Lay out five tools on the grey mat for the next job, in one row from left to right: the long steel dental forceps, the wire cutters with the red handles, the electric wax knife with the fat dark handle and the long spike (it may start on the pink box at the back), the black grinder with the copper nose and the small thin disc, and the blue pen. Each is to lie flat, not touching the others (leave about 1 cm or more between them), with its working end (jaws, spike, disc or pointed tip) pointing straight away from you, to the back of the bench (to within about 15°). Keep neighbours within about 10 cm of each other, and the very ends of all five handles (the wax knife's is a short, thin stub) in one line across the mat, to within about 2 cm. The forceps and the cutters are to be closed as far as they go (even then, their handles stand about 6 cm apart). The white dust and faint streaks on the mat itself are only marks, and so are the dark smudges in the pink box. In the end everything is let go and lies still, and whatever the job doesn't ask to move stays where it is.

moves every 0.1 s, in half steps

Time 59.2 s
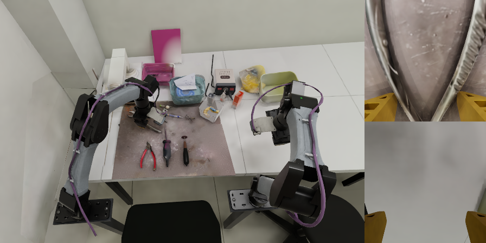C557 R583684357507597524489477597072 L456722393501600502461502408052

L499492496
L499492496
L499492496
L500492498
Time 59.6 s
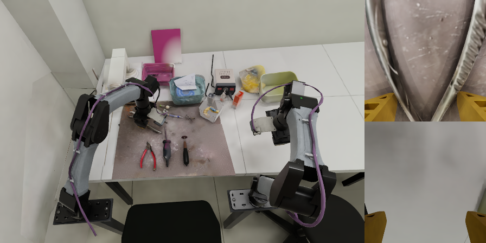C557 R583684357507597524489477597072 L456722392500600501460501408052

L498492502
L498492502
L500494502
L498496502
L498496502
L498496502
L500496502
L500496502
L498496502
L498496502
L500496502
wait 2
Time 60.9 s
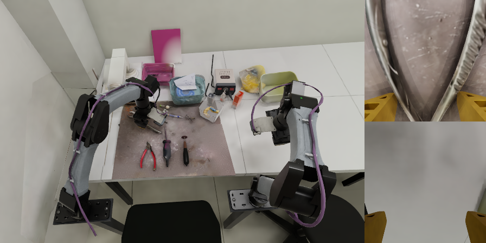C557 R583684357507597524489477597072 L456721392500600501460501408052

L500496502500500500516
L500496502500500500516
L500496502500500500513
L499502496
